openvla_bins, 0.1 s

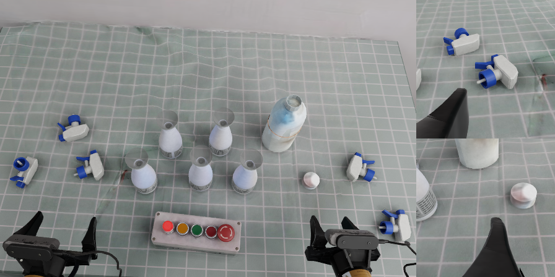R 249 173 746, -8 -61 79, 99 7 16, 63. L -279 163 719, 7 -69 72, 99 10 0, 100. Camera 861, 3 -44 -90

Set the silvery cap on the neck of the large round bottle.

128 123 135 116 130 126 160 128 128 128 128 128 128 255
